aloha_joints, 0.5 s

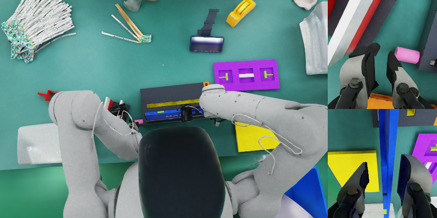R joints -116 75 115 -125 10 -18 39, 310 -187 195, 5 -12 -99, 100 5 4, 36. L joints 149 87 -116 -133 -118 14 56, 288 170 80, 47 14 -87, 25 -97 -1, 9. Camera 147 17 1279, 16 -1 -99, -6 -100 0
[2.600, 1.518, -2.024, -2.315, -2.068, 0.251, 0.979, 0.07, -2.029, 1.309, 2.003, -2.181, 0.170, -0.315, 0.680, 0.30]

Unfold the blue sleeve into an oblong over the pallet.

[2.273, 1.431, -2.014, -2.378, -2.000, 0.458, 0.633, 0.12, -2.057, 1.325, 2.064, -2.142, 0.224, -0.335, 0.663, 0.30]
